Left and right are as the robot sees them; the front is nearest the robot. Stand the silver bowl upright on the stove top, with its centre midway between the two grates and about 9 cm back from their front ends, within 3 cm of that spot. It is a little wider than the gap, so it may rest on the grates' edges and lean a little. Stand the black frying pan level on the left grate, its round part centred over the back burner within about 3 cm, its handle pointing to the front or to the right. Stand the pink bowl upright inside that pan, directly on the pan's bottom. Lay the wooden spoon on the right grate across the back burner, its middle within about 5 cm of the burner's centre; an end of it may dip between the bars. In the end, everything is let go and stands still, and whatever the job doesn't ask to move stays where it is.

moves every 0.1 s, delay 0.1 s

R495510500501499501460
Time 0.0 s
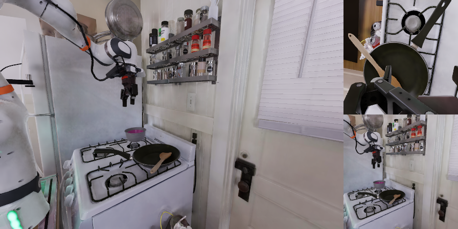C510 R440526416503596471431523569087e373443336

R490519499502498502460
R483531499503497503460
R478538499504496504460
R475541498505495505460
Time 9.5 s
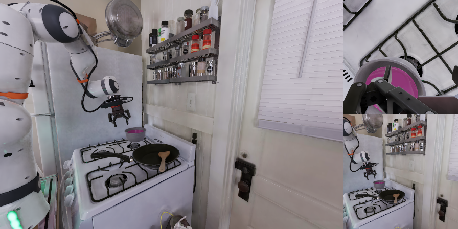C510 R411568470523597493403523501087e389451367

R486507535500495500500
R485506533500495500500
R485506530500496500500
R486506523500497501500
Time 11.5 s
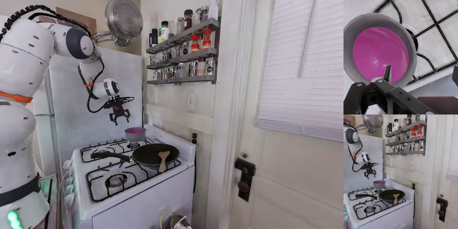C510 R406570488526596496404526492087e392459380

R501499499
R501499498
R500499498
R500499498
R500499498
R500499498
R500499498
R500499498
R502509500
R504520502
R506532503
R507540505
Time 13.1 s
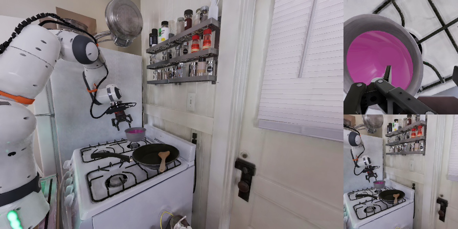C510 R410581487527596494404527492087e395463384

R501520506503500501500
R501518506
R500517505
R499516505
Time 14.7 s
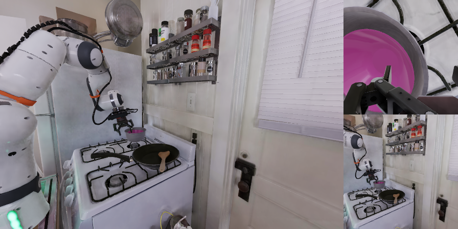C510 R411591489526596496404526492087e397467388

hold
hold
hold
hold
R500497500500500500460
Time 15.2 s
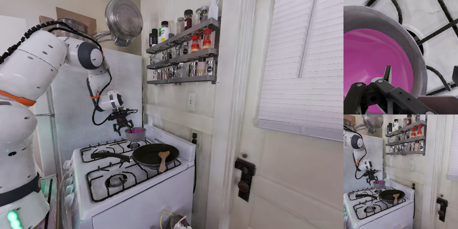C510 R411591489526596497404526493087e397467388

R500494500500500500460
R500492500500500500460
R500489500500500500460
R500487500500500500460
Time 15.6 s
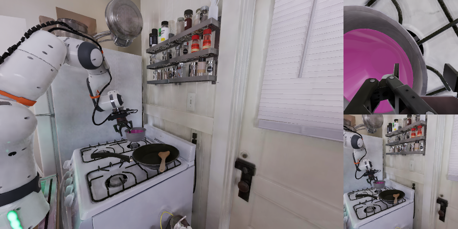C510 R411591489526596497404526493062e397467388

R500485499500500500460
R500485498499500500460
R499485497499500501460
R499485496498500501470
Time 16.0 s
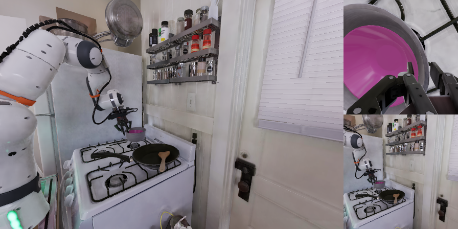C510 R411589490527596498404527493022e396466387

R498485495498500501478
R498485495498500501487
R498484494497500501488
R498481494497500501488
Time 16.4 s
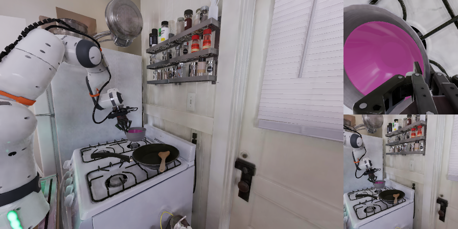C510 R412587490527596499404527493012e396465386

R497479494497500501490
R494473487497501502490
R491469480497503502490
R486471467497504503490
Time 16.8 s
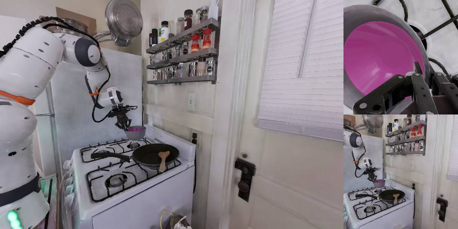C510 R411584490528596499404528494011e395464385

R483476455497505502490
R481482446497506502490
R480487442498507502490
R480490441499508502490
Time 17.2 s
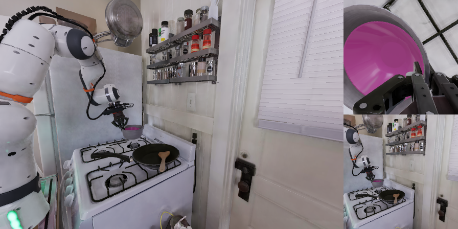C510 R406580479527596496404527498011e392458378

R480491443500508502490
R480491444500508502490
R480491445501507502490
R480491445501507501490
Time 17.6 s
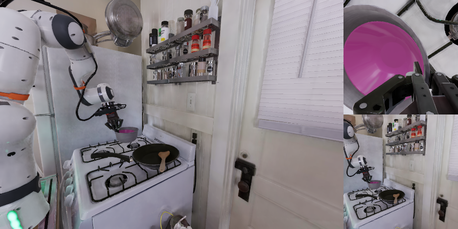C510 R401580465525596493403526505011e387452369

R481491446501507501490
R481491446501508501490
R482491447501508501490
R482491447501508501490
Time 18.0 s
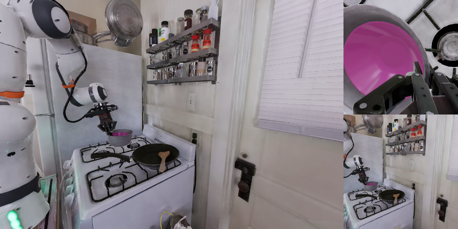C510 R395581451524597492404525511011e382448360

R482491448501507501490
R482493448501507501490
R482494450501507500490
R486494462502505500490
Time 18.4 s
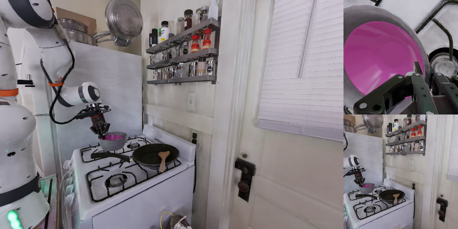C510 R390581438523597490405524517011e376445350

R488495468502504500490
R489497472
R490499475
R490499477
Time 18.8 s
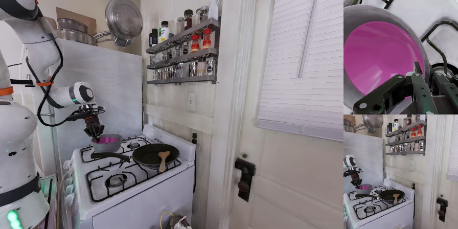C510 R387581430523597490405524520011e372444343

R492498484
R492497487
R493497489
R492497489
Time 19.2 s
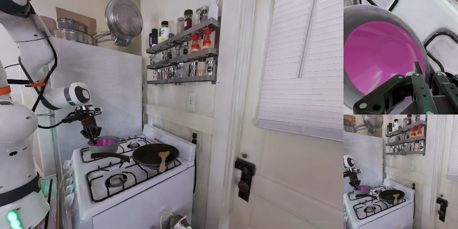C510 R386583425523597490405525520011e370444340

R492498489
R492498489
R492498489
R494497491
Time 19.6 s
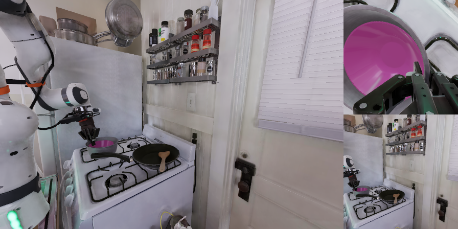C510 R385583423523597490405524520011e369443338

R495496494
R496495496
R496495497
R495495498
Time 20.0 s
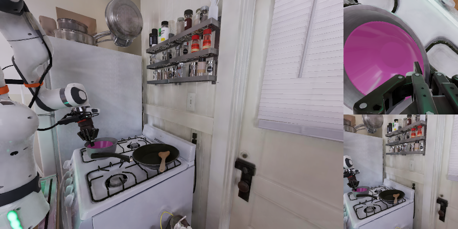C510 R384584422523597490405525520011e368444337

R495496498
R497496498
R499497498
R501498498
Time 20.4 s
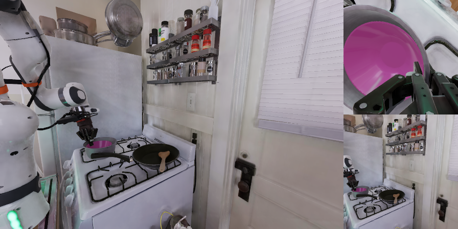C510 R383583421522597491405524522011e368444336

R502499498
R502500499
hold
hold
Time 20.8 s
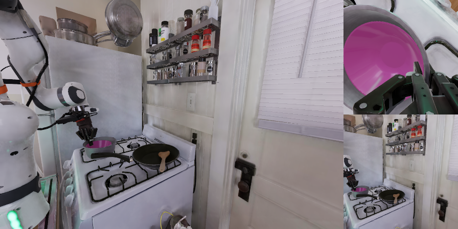C510 R383583421522597492405524521011e367444335

hold
hold
hold
hold
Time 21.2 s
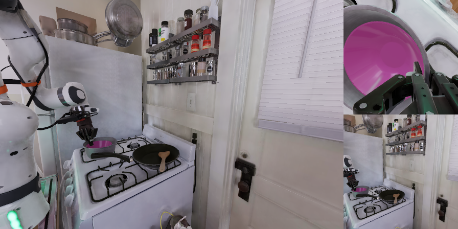C510 R383583421523597491405524521011e367444335

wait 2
R499507502500499499490
R500514502501498498490
R500514503501498497490
R501518504502499497490
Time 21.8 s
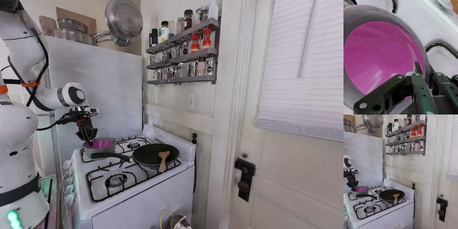C510 R383584420524597490405525519011e367444336

R501519505503499498490
R500519505503499498490
R500517504503499498490
R499517503503500499490
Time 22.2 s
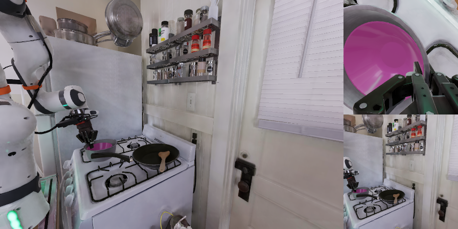C510 R384587421526596491405527518011e368444339

R499516503503500499490
R499516503
R499514502
R498511502
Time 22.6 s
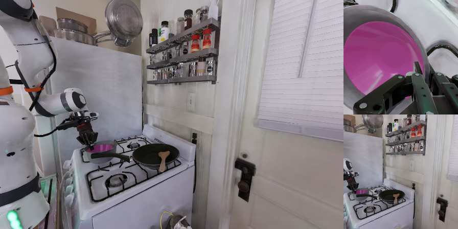C510 R384590421527596491406528518011e370444343

R498509503
R498507503
R498506503
R498505503
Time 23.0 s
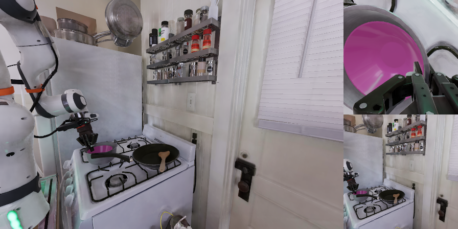C510 R384591421527596491406528518011e371444344

R498505502
R499504500
R499502500
hold
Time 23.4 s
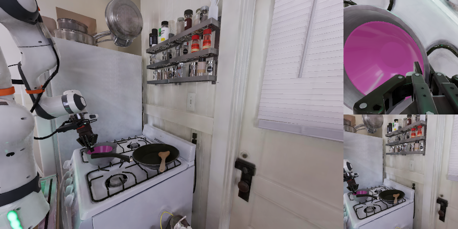C510 R384592421527596493406528519011e371444345

hold
hold
R500500501500500501515
R500500501500500500515
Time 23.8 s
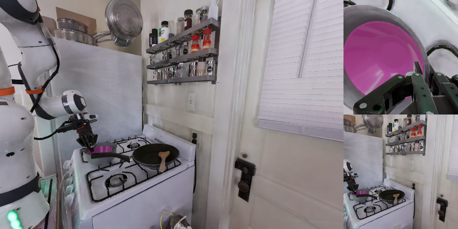C510 R384592421527596493406528519011e371444345

R500500501500500500515
R501500499499500500507
hold
hold
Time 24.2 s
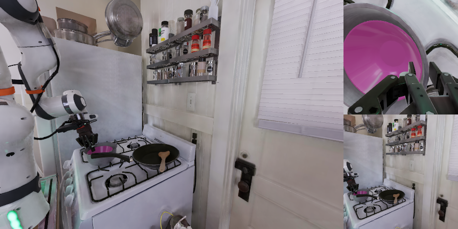C510 R383592422526596494406527519026e371444345

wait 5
R498489500
R494478501
R490464502
R487453503
R499451504502500497500
